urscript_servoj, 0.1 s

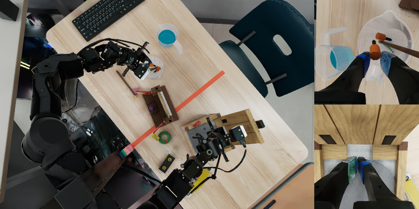R joints 33 11 -15 74 11 -26 -76, 412 -174 171, 47 -12 -88, -25 -97 0, 0. L joints -39 -53 60 66 2 -34 -7, 366 221 119, 48 -39 -79, -88 -14 -46, 15. Camera 251 21 1074, 4 5 -100, 78 -62 0
servoj([0.5831, 0.1904, -0.2619, 1.2967, 0.1946, -0.4545, -1.3178]) # right
rq_move(255) # right
servoj([-0.6751, -0.9275, 1.0497, 1.1434, 0.0410, -0.6002, -0.1279]) # left
rq_move(215) # left

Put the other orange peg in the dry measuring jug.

servoj([0.5975, 0.1696, -0.2492, 1.1893, 0.2110, -0.4268, -1.2225]) # right
rq_move(144) # left
